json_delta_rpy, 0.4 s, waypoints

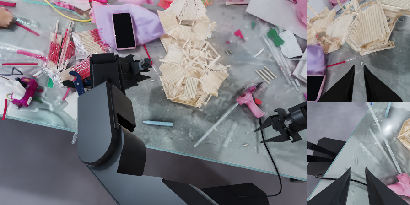R 307 -26 63, -10 60 -79, 98 20 3, 34. L 562 318 62, 25 -75 -61, -95 -7 -31, 22. Camera 152 368 699, 42 -9 -90, -10 -99 5

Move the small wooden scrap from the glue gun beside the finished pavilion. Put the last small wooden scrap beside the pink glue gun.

{"right": {"position": {"x": -10.4, "y": 16.4, "z": -22.2}, "rotation": {"roll": 0.1, "pitch": 1.2, "yaw": 0.5}, "grip": 0.35}, "left": {"position": {"x": 4.0, "y": -9.7, "z": -26.6}, "rotation": {"roll": 0.3, "pitch": 0.6, "yaw": 0.6}, "grip": 0.23}}
